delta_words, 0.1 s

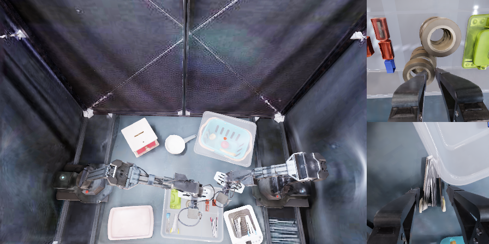R 240 1228 224, -1 100 0, -87 -1 49, 38. L 65 1190 169, 2 100 0, -100 2 6, 11. Camera 1250, 1 90 44, 100 -1 0

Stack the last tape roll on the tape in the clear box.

R right 3 down 5 tipright 1 open 1 L left 4 down 15 away 1 tipleft 1 close 11
